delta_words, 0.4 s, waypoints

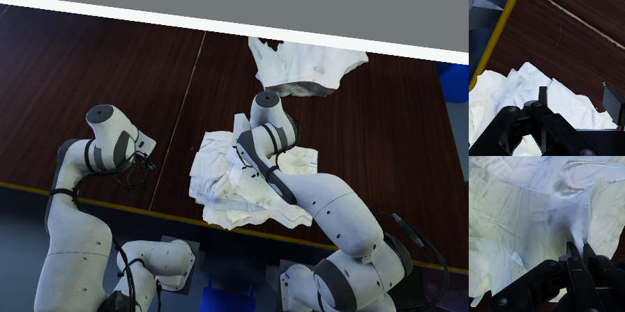R 102 858 399, 2 100 2, 8 -2 100, 9. L -339 825 330, 3 100 2, -34 -1 94, 63. Camera 1218, 0 92 39, 100 0 0

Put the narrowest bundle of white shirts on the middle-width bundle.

R left 36 down 80 away 61 tipnear 1 tipleft 2 close 9 L left 6 up 3 near 5 tipnear 1 tipleft 2 close 1
